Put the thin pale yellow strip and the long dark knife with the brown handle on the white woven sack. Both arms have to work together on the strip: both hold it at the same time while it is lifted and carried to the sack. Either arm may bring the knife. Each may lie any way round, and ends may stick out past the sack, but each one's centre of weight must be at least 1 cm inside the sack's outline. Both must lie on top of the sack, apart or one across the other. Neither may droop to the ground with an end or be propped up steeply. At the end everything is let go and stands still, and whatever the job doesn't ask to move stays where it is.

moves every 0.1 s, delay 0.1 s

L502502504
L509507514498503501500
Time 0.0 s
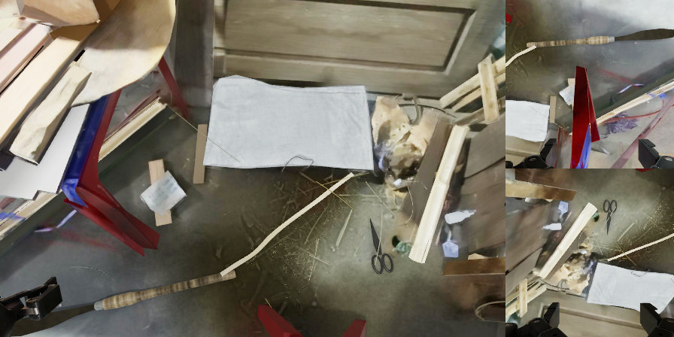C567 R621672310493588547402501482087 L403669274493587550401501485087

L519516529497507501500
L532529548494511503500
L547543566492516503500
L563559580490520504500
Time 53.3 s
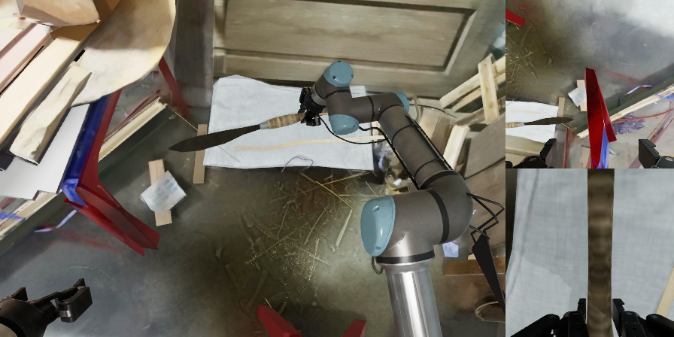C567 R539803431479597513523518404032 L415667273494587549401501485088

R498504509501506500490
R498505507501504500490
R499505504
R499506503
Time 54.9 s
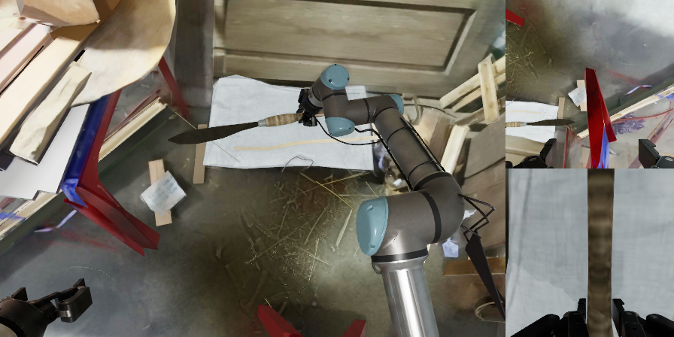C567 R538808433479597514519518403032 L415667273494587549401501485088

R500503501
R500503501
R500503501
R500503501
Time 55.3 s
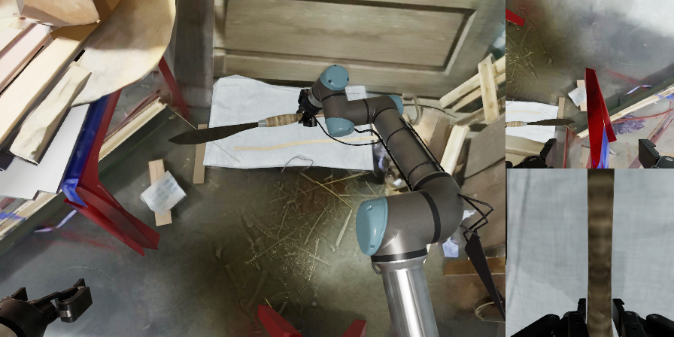C567 R538809433479597515519518403032 L415667273494587549401501485088

hold
hold
hold
hold
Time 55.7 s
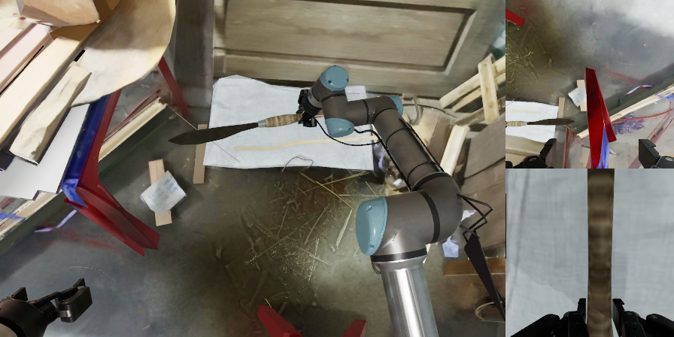C567 R538809434479597515519519404032 L415667273494587549401501485088

hold
R500500500500501500524
R500500500500501500524
R500500500500501500524
R500500499500500500524
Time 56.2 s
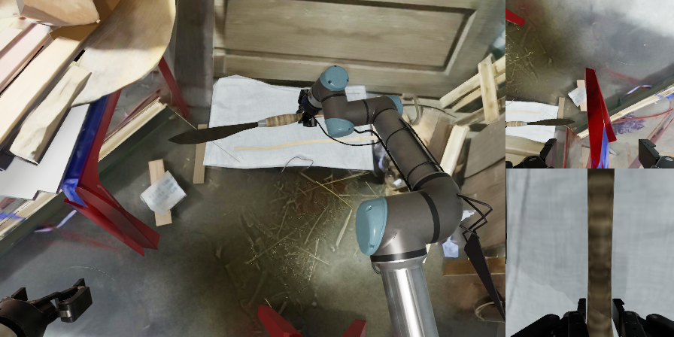C567 R538809434479597515518519403037 L415667273494587549401501485088

R500491499500500500519
R500481499
R502464493
R505450487
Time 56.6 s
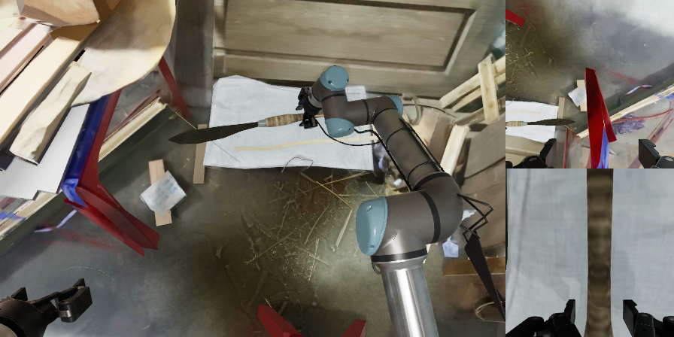C567 R538807434480597515518519403056 L415667273494587549401501485088

R511441475500500500510
R516435465500500500510
R520433457500500500516
R523432451500500500516
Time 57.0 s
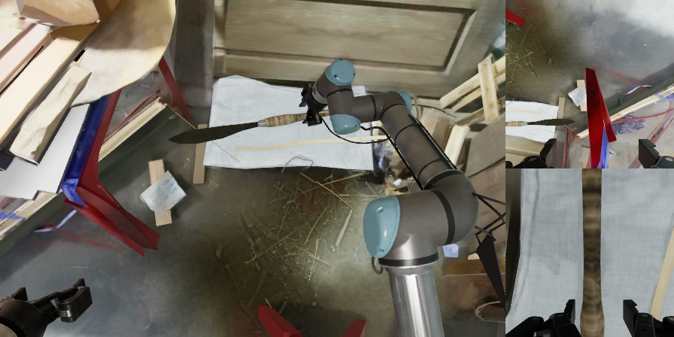C567 R541793428480597515518519403064 L415667273494587549401501485088

R524433448500500500515
R525433446500500500513
R524436447500500500514
R523439449500500500513
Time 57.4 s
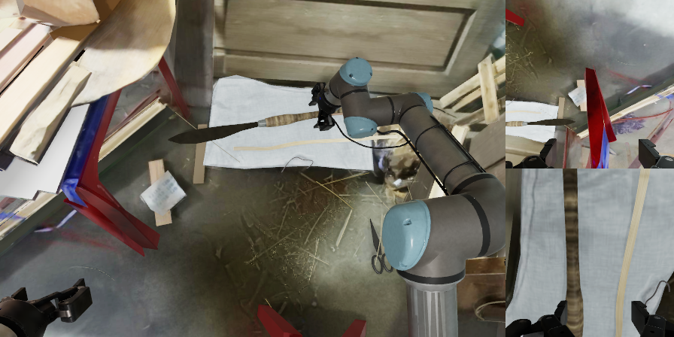C567 R547777416480597515517518403078 L415667273494587549401501485088

R520447456500499500510
R517455462500499500509
R512468474
R508480483
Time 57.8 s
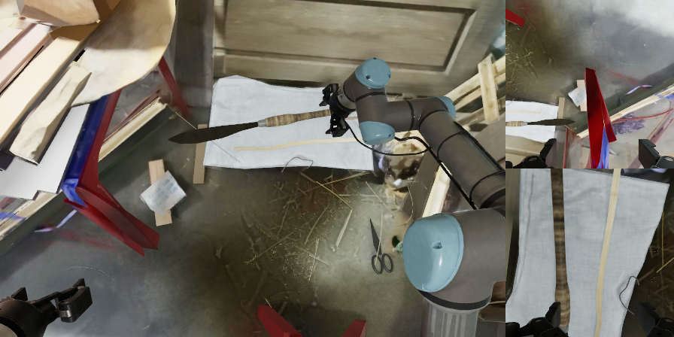C567 R552765406480597515518519403087 L415667273494587549401501485088

R504488490
R502494495
R501496497
R501498499
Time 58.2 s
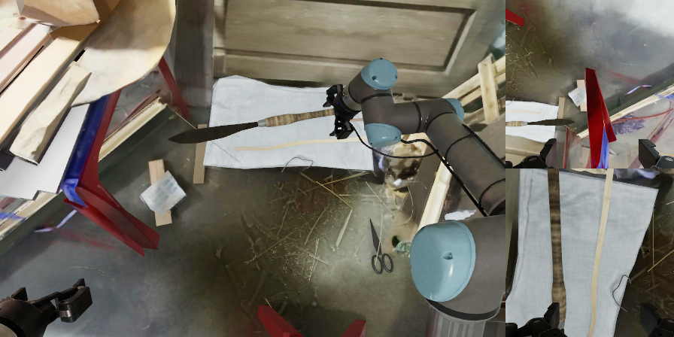C567 R553763403480597515518518403087 L415667273494587549401501485088

hold
hold
hold
hold
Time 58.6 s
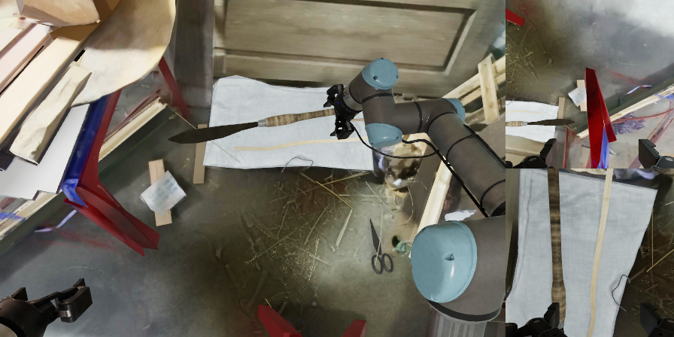C567 R553762403480597515518518403087 L415667273494587549401501485088

hold
hold
hold
hold
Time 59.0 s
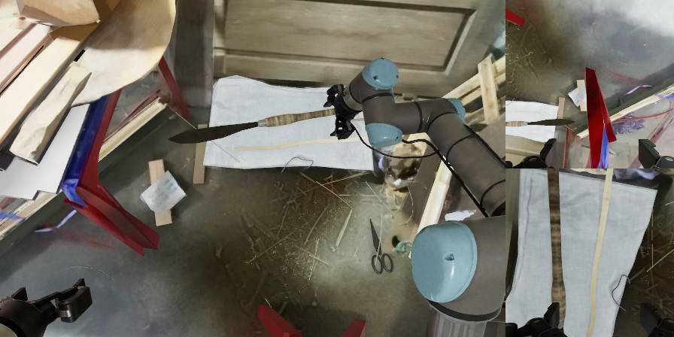C567 R553762403480597515518518403087 L415667273494587549401501485088

hold
hold
hold
hold
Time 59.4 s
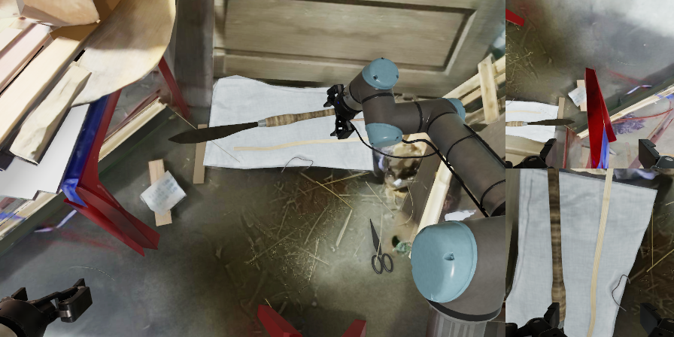C567 R553762403480597515518519403087 L415667273494587549401501485088

hold
hold
hold
hold
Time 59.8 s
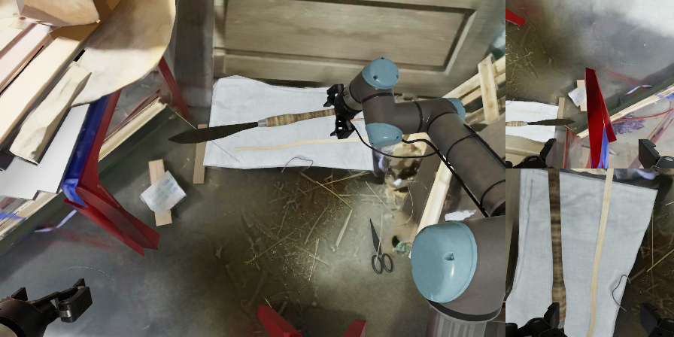C567 R553762403480597515518519403087 L415667273494587549401501485088

done
